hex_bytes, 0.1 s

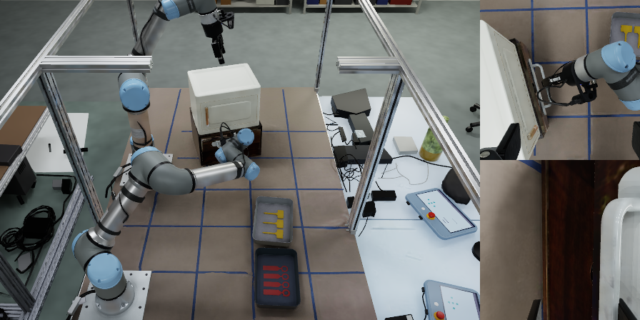R -30 1346 1551, -18 76 62, -20 -65 74, 58. L -71 798 1494, 26 97 0, -1 0 -100, 87. Camera 1490, 0 68 74, 100 0 0

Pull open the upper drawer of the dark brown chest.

80472875380080080057C800800800800800800000
